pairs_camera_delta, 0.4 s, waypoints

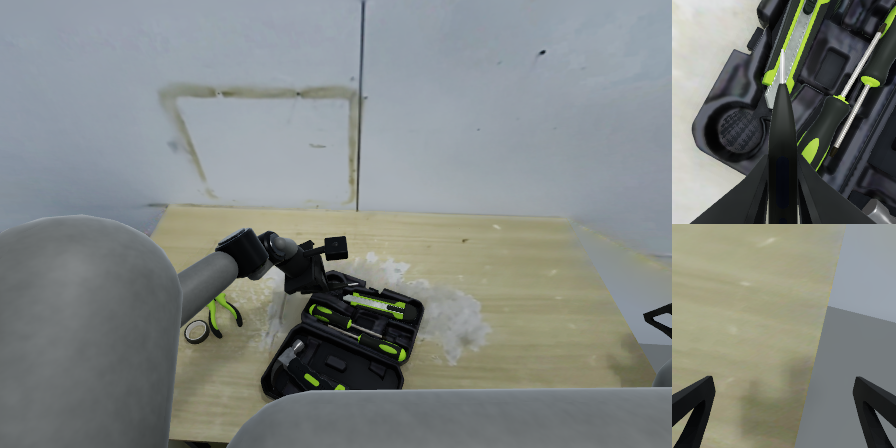R 605 161 594, -8 16 98, 98 -14 10, 89. L -28 131 710, 51 56 65, 7 72 -69, 17. Base. Camera 699, -2 -69 -72

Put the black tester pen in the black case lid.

L: position x=+102 y=+35 z=-22 rotation rx=+0.5 ry=+20.2 rz=+18.6 grip=-17 | base forward=+0 left=+0 turn_left=+0.0
